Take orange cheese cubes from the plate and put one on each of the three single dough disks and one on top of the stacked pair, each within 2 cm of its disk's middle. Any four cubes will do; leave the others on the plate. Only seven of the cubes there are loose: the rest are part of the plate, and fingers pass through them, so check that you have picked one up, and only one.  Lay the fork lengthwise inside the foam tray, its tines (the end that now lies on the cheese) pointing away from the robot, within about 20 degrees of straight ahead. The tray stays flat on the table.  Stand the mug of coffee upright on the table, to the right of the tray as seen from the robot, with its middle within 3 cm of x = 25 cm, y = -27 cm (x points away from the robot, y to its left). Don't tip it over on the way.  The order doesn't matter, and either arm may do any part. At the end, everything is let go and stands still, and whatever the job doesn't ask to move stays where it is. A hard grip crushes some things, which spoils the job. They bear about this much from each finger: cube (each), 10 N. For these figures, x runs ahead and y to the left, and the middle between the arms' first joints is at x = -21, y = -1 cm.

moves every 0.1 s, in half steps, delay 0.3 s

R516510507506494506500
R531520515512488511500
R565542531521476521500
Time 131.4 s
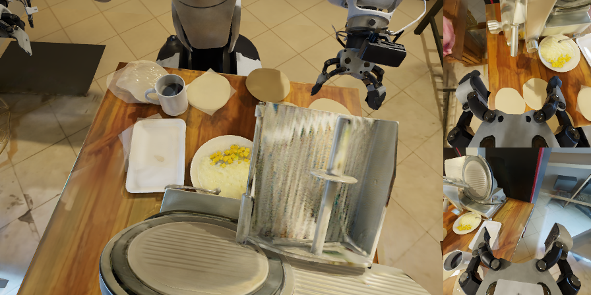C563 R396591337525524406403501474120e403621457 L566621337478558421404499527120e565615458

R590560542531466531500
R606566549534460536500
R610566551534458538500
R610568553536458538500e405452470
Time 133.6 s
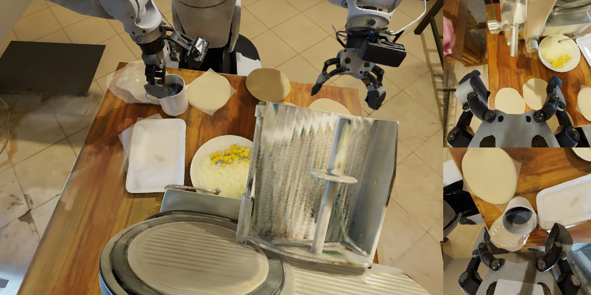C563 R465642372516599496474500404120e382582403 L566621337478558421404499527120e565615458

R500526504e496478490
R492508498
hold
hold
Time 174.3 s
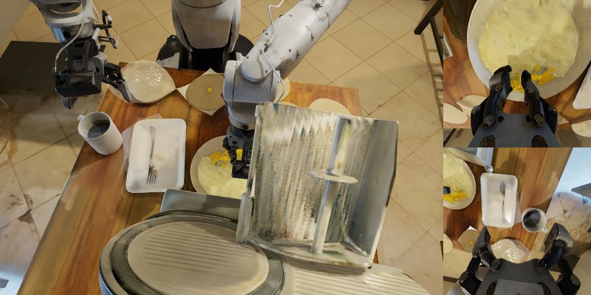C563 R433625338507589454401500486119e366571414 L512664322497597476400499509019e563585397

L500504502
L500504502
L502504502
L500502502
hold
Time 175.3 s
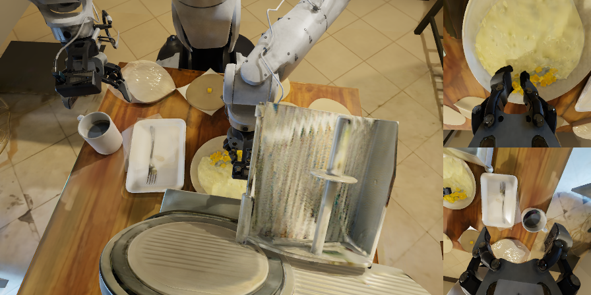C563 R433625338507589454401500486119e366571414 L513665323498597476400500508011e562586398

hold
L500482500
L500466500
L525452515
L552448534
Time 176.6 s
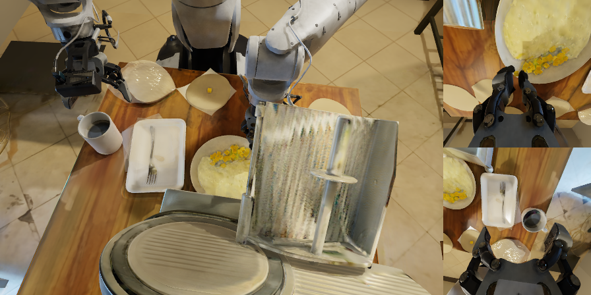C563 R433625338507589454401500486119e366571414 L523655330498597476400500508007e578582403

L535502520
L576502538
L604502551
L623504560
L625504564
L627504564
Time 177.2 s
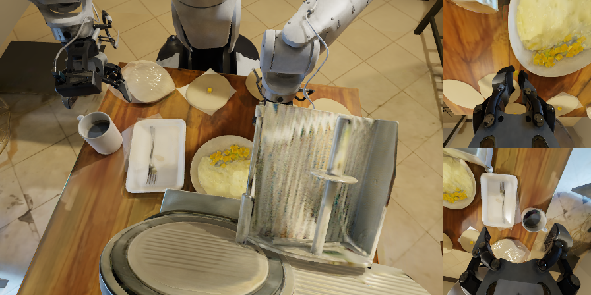C563 R433625338507589454401500486119e366571414 L533655336497597476400499508007e586581409

L627504564
L627506564
L625506564e544448584
L590528546e523476555
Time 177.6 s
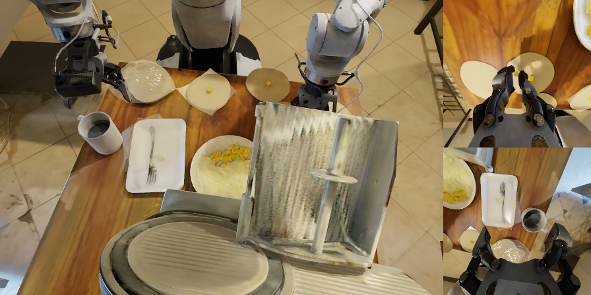C563 R433625338507589454401500486119e366571414 L559656348497597476400499509007e603574426

L555552531
L523550517
L512536509
L500518500
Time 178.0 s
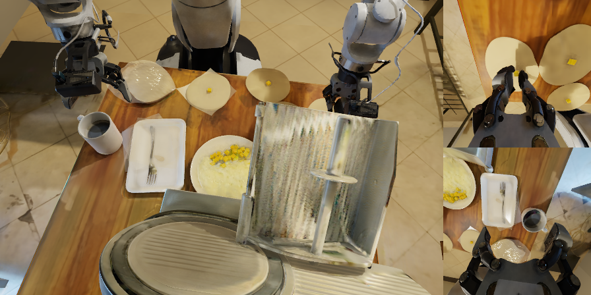C563 R433625338507589454401500486119e366571414 L580660358497597476400499509007e611566439

L500508500
L502502500
hold
hold
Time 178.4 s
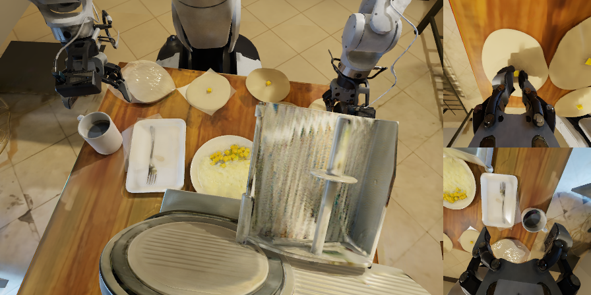C563 R433625338507589454401500486119e366571414 L582665360498597476400499508007e610568440

L502502500500500500520
L502500500500500500520
L500500500500500500513
hold
hold
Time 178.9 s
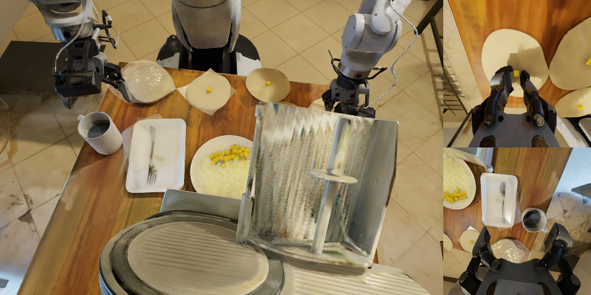C563 R433625338507589454401500486119e366571414 L582666360497597476400499508019e610568440

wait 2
L500484500
L500468500
L508432500498500498540
L514402503498500500540
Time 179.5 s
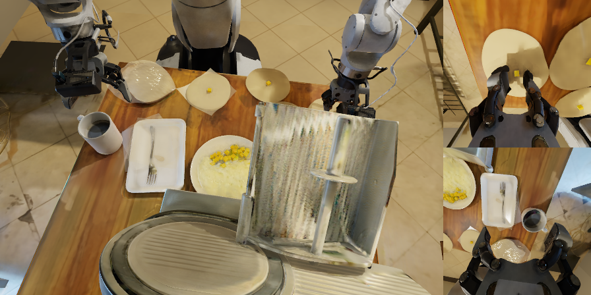C563 R433625338507589454401500486119e366571414 L582665360497597477400499508027e610567440

L531394511498500500540
L545400518498502498540
L539430516498502498528
L526454509498500498513
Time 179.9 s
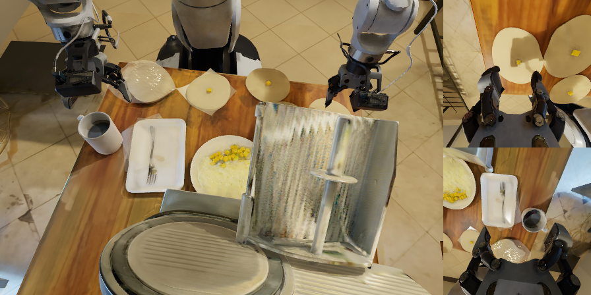C563 R433625338507589454401500486119e366571414 L584651362497597477400499508065e613559444

L510480504
L502490498
L498496500
L498496498
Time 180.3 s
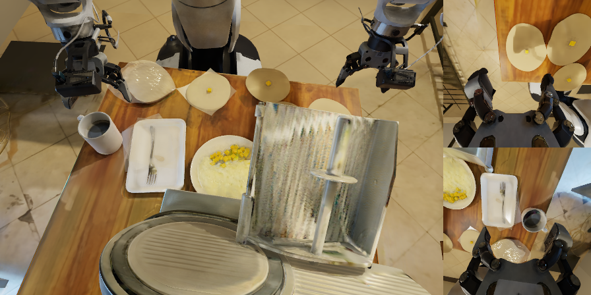C563 R433625338507589454401500486119e366571414 L591639365498597476400500508099e615547449

L498498498
hold
hold
hold
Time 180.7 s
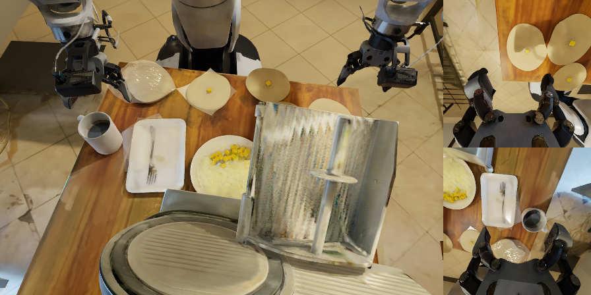C563 R433625338507589454401500486119e366571414 L591639365498597476400500508099e615547450

hold
hold
hold
hold
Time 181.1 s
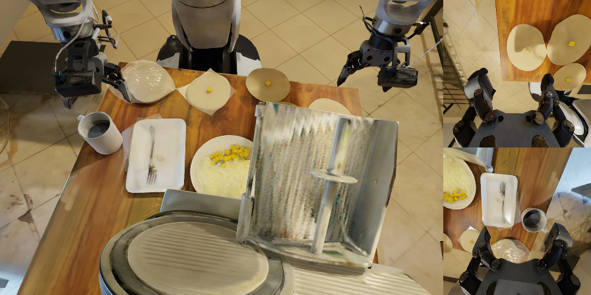C563 R433625338507589454401500486119e366571414 L591638365498597476400500508099e615547450

hold
hold
hold
hold
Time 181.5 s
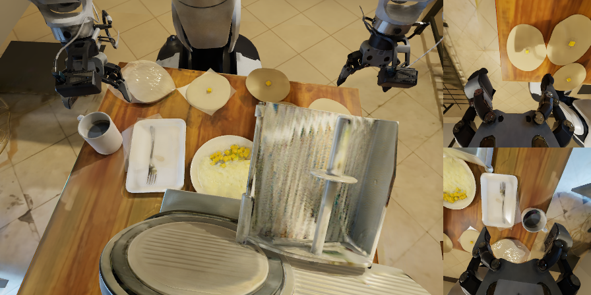C563 R433625338507589454401500486119e366571414 L591638365498597476400500508099e615547449

done
